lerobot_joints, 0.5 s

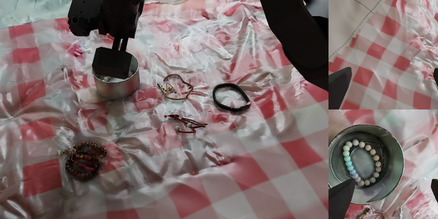R joints 14 137 129 -62 14 -31, 536 -219 92, 36 -15 -92, 60 -71 36, 81. L joints -1 70 75 -44 -1 -1, 353 309 293, 78 1 -63, 1 -100 0, 86. Camera 125 16 465, 48 -41 -78, -64 -76 0
{"right_j1.pos": 14.1, "right_j2.pos": 137.3, "right_j3.pos": 128.6, "right_j4.pos": -62.0, "right_j5.pos": 13.6, "right_j6.pos": -30.5, "right_grip.pos": 94, "left_j1.pos": -0.8, "left_j2.pos": 69.6, "left_j3.pos": 74.8, "left_j4.pos": -44.2, "left_j5.pos": -1.1, "left_j6.pos": -0.6, "left_grip.pos": 100}

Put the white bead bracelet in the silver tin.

{"right_j1.pos": 14.2, "right_j2.pos": 134.7, "right_j3.pos": 126.4, "right_j4.pos": -62.5, "right_j5.pos": 13.5, "right_j6.pos": -30.4, "right_grip.pos": 100, "left_j1.pos": -0.8, "left_j2.pos": 69.6, "left_j3.pos": 74.8, "left_j4.pos": -44.2, "left_j5.pos": -1.1, "left_j6.pos": -0.6, "left_grip.pos": 100}
